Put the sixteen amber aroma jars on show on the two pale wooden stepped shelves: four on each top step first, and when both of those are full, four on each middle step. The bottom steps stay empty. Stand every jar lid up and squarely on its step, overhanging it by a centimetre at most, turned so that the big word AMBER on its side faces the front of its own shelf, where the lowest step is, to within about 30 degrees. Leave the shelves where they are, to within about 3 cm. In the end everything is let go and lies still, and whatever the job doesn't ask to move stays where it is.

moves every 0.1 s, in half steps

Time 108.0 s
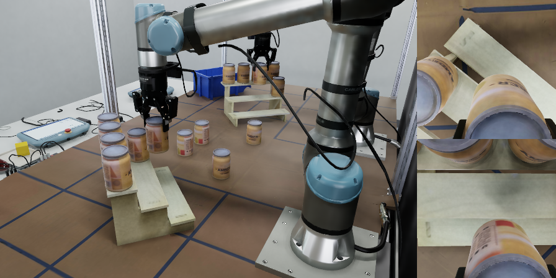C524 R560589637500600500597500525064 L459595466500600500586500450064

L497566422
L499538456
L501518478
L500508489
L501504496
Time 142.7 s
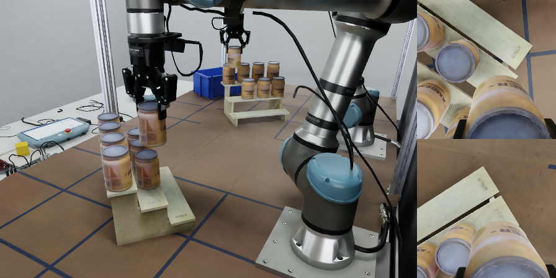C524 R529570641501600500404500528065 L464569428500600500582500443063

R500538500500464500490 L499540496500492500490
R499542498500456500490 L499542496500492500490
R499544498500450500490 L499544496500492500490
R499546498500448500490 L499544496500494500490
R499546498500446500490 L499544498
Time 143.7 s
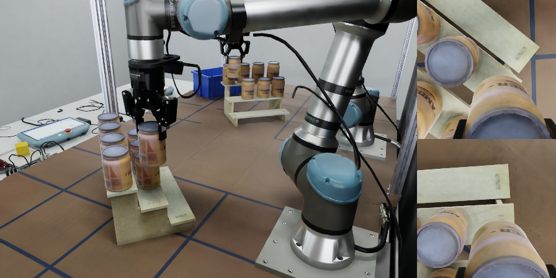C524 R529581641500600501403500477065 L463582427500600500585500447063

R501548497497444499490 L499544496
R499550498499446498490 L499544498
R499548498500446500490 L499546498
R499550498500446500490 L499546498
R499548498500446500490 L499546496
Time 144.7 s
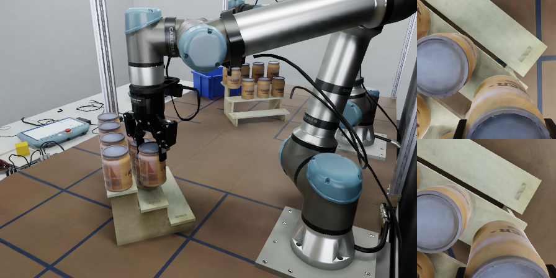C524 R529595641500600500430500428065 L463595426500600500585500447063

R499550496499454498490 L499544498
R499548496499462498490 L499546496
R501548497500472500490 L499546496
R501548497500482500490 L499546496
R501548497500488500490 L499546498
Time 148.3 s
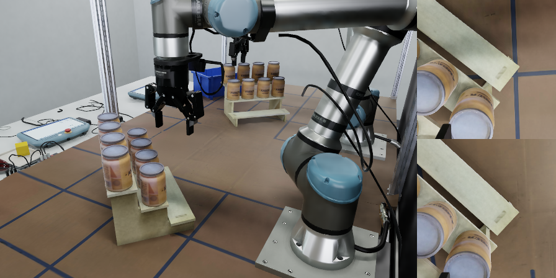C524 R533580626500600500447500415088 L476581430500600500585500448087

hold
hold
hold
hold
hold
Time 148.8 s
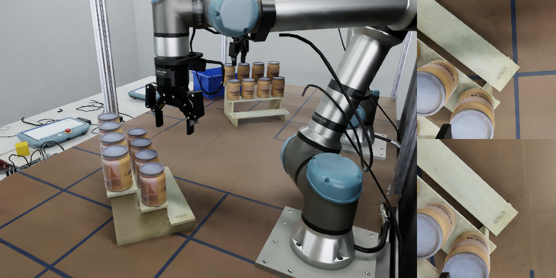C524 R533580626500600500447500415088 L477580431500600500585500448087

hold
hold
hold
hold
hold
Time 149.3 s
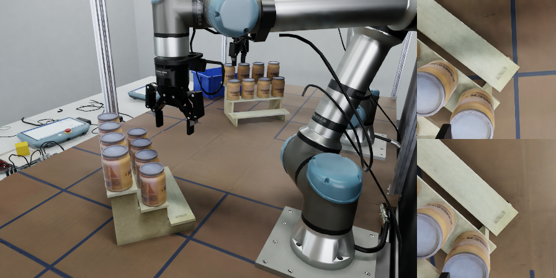C524 R533580626500600500447500415088 L477580431500600500585500448087

hold
hold
hold
hold
hold
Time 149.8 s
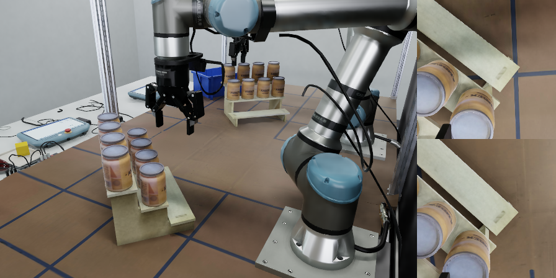C524 R533580626500600500447500415088 L477580431500600500585500448087

done
